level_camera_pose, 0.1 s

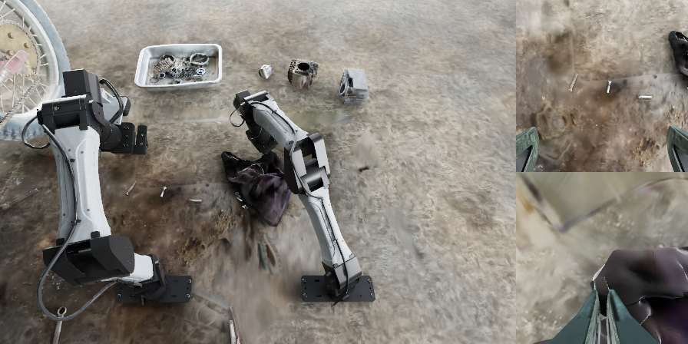R 49 856 648, 23 96 14, 57 -1 -82, 9. L -314 612 471, -2 90 44, 100 1 1, 98. Camera 923, 2 84 54, 100 -2 0
R512714412523596514557499418009 L422653368498590544600501501098

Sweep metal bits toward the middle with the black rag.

R510719414527595515569492428000
